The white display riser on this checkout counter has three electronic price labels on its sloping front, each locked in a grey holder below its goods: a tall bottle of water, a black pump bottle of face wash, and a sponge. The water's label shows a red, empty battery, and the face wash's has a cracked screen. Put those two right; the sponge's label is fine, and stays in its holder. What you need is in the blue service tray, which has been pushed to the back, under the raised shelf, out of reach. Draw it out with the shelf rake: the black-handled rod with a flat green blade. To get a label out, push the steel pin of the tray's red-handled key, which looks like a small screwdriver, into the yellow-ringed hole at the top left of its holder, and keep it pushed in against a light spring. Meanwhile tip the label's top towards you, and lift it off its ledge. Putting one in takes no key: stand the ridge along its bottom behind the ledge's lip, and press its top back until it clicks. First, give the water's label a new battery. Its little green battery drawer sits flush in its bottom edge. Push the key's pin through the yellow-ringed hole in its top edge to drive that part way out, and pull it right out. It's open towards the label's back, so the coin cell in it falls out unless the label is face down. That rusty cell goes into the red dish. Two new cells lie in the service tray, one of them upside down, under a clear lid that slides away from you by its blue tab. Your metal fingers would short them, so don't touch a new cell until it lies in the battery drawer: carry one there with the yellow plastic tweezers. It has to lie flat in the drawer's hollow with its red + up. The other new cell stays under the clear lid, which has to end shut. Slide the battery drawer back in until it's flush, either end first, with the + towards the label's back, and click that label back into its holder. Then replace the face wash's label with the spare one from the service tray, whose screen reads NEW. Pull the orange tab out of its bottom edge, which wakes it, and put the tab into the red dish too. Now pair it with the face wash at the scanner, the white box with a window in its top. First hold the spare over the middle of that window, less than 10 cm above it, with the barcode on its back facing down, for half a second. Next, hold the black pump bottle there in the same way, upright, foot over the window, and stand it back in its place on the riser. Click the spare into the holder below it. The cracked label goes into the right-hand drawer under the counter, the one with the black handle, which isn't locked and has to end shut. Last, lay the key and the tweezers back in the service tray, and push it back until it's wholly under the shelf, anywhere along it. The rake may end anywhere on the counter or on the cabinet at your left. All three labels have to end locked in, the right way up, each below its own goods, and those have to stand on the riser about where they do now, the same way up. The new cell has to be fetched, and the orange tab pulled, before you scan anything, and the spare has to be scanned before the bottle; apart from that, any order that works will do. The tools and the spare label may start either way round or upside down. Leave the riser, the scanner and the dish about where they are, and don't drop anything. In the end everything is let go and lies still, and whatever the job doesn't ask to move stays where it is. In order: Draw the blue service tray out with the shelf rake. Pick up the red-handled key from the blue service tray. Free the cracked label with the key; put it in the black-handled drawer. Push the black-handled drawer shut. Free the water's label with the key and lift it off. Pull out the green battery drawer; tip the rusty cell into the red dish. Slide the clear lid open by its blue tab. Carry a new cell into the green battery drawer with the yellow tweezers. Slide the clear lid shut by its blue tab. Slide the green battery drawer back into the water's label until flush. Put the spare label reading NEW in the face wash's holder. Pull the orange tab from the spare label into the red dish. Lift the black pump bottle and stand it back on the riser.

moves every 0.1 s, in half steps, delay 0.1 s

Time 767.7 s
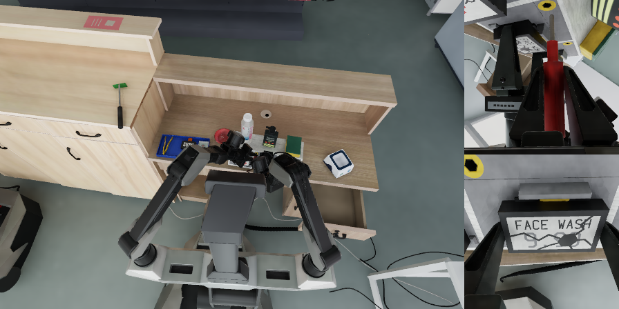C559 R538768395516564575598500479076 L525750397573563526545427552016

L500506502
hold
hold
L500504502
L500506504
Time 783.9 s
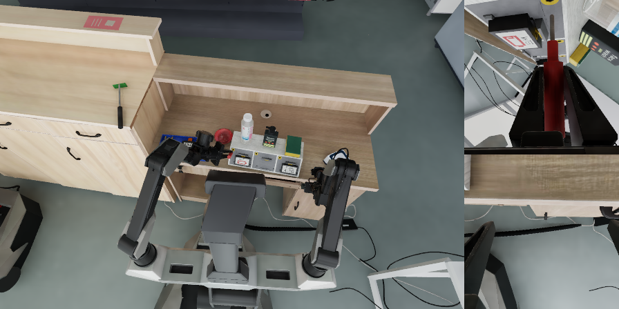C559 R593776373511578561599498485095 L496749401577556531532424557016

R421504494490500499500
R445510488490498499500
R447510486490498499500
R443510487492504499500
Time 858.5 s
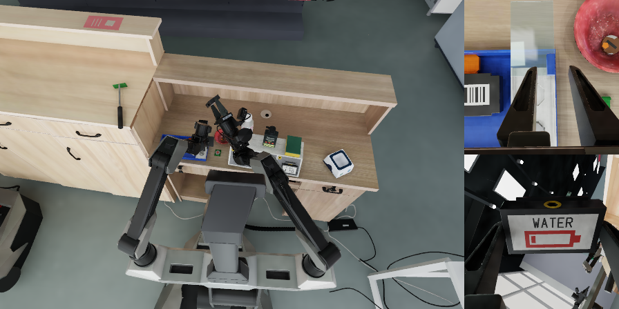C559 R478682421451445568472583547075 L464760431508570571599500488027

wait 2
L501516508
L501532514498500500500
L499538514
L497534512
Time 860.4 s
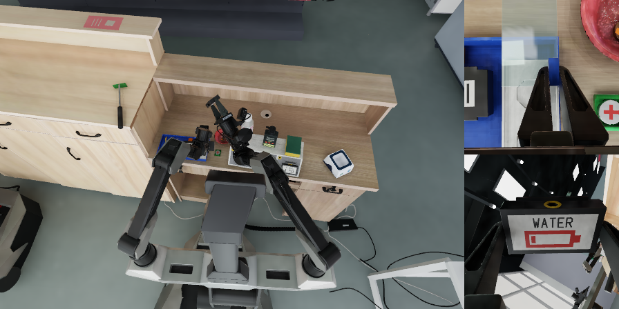C559 R478682421451445568472583547075 L464769429509570571599500488008

L493500442
L493500442
L493500442
L493500440
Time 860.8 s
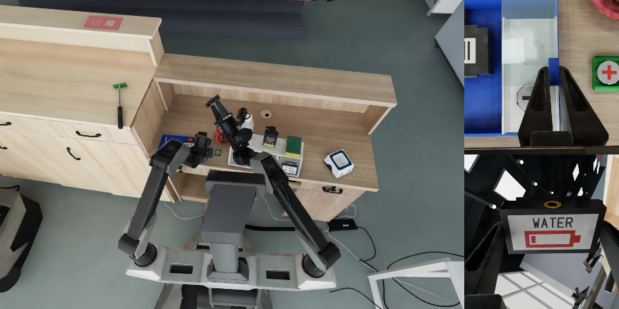C559 R478682421451445568472583547075 L463769418509570571599500488008

L493500440
L497500462500498500517
L499500484500498500517
L500500496500500500513
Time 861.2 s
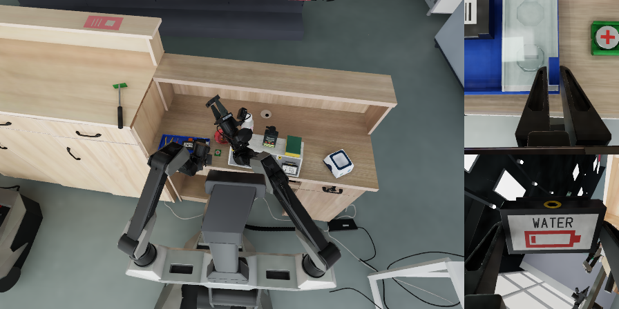C559 R478682421451445568472583547075 L462769411508570571599500489021

L500500496
L500500496
hold
hold
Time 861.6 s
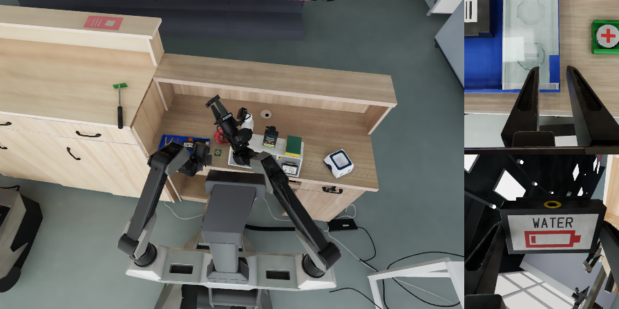C559 R478682421451445568472583547075 L462769411508570571599500489023

L505474494500500500522
L511448489502502500522
L536454501514504499513
L549480512520504498500
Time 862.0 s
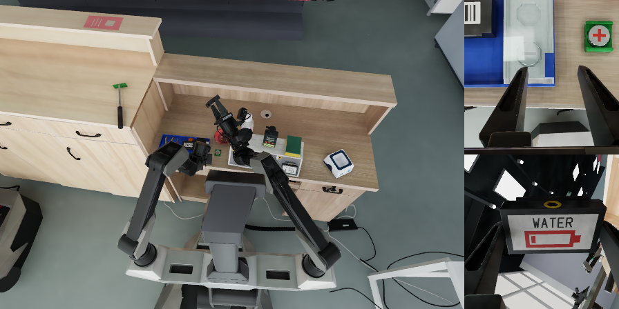C559 R478682421451445568472583547075 L464761411509567574599500489044

L553510508514506499500
L539514505510506499500
L529508510512504499500
L523510510510502499500
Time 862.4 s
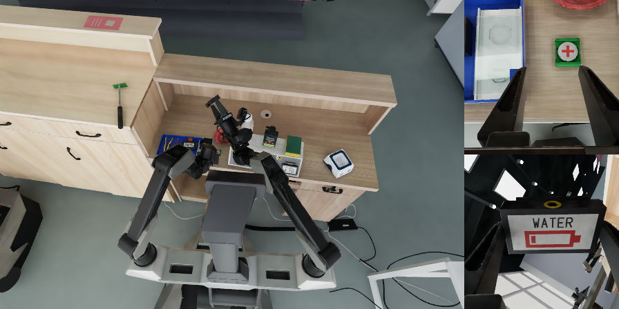C559 R478682421451445568472583547075 L472763412512560579599500485044

L521514506508502499500
L516512505506502500500
L514510505506500500500
L515508507506500500500
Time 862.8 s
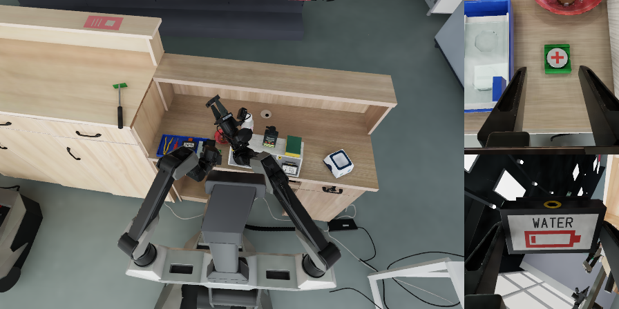C559 R478682421451445568472583547075 L475765413513557581599500485044

L514510505506502500500
L512510505
L506506503
L504502504
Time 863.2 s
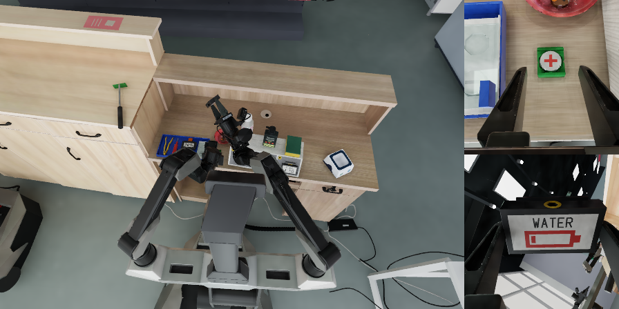C559 R478682421451445568472583547075 L477766413514555582599500484044

hold
hold
hold
hold
hold
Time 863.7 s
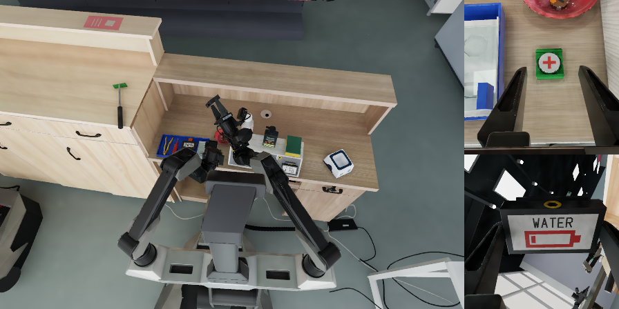C559 R478682421451445568472583547076 L477766414513555583599500484044

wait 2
L498520506502498498500
L497540512502496498500
L495544510
L495534508
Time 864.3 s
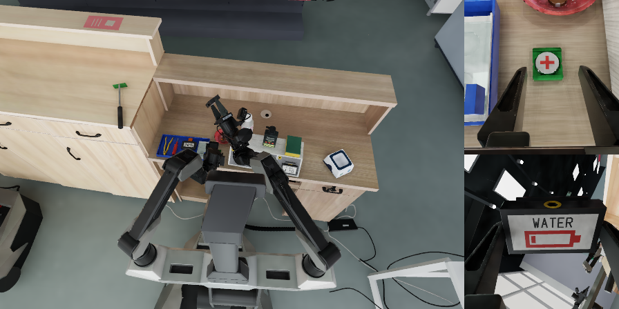C559 R478682421451445568472583547076 L478772414513555583599500484044

L497518510
L499514510
L497512506
L494508504
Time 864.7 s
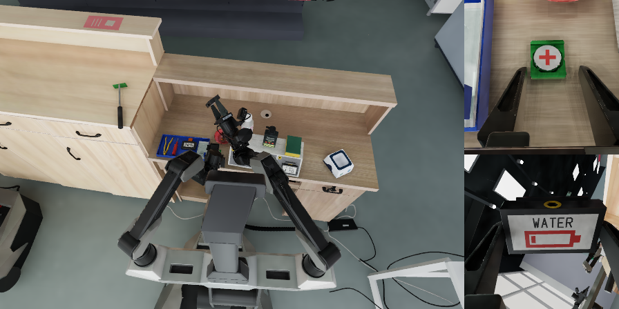C559 R478682421451445568472583547076 L478775416513554583599500484044

L494502504500498500460
L492502505500498500460
L492502503500500500469
L492502503500500500470
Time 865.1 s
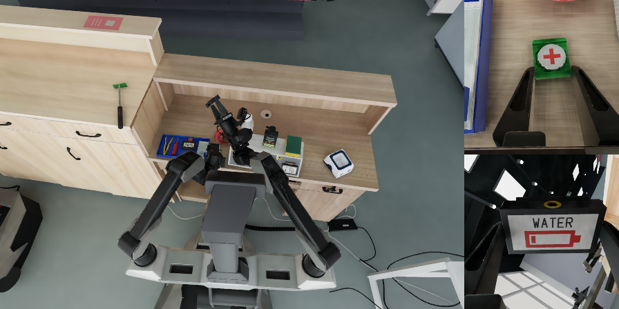C559 R478682421451445568472583547076 L478775416513554583599500485030

L494502502500498500470
hold
L502480498
L502460496498502498490
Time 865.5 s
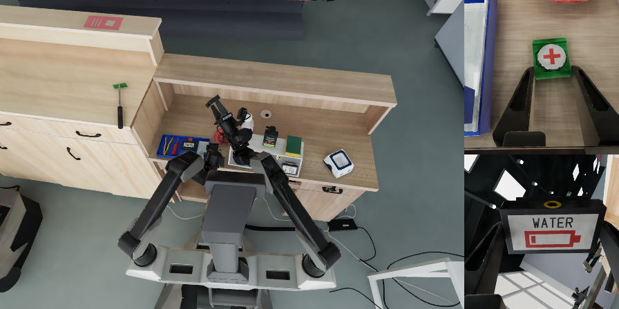C559 R478682421451445568472583547076 L477775416512554583599500485030

L498432500493508491490
L497412508493512483490
L483398513490514477490
L479396510488518473490
